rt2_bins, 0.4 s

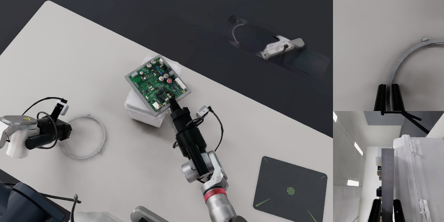R 490 138 158, 60 80 0, 0 0 -100, 15. L 246 485 26, 46 4 -89, 8 -100 0, 5. Camera 151 -31 1102, 30 17 -94, 49 -87 0

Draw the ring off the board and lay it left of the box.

0 127 128 125 128 128 128 255 128 128 124 128 128 128 255
